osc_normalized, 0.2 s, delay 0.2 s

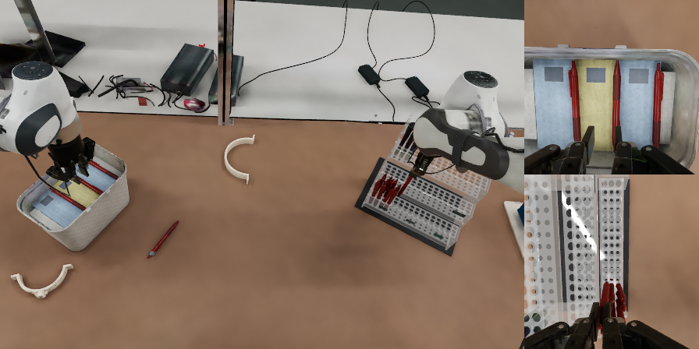R 622 -535 213, 0 -1 -100, -86 51 0, 9. L 597 370 193, 0 2 -100, 85 -53 -1, 25. Camera -10 -6 1097, 57 -9 -82, -3 -100 9

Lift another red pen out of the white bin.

[0.008, 0.009, -0.007, 0.000, 0.000, 0.000, 1.00, 0.005, 0.004, -0.060, -0.004, 0.000, -0.003, 0.43]
